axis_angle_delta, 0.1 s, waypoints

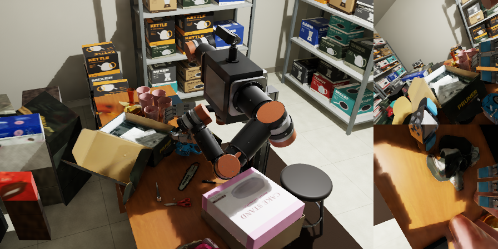R 198 -249 36, -9 -25 -96, -63 76 -15, 112, tips -100 -42 147, -145 -175 141, -116 -192 138, -88 -211 135. L 340 86 287, 73 -68 -10, -68 -73 -1, 118, tips -104 44 145, -142 183 139, -111 196 138, -81 211 136. Camera 786 1472 1305, -28 -78 -56, -94 34 0

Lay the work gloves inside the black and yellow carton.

right position: 0.3 -0.1 -1.0; rotation: -0.99 0.13 -0.11 0.2; gripper: 8.9; thumb: 0.1 -0.6 -0.2; index: 1.3 1.7 0.4; middle: 1.3 2.0 0.4; ring: 1.3 2.0 0.4
left position: -0.1 -0.1 0.0; rotation: 0.03 0.84 0.54 0.5; gripper: 12.1; thumb: 0.0 0.1 0.0; index: 0.0 0.0 0.0; middle: 0.0 0.0 0.0; ring: 0.0 -0.1 0.0
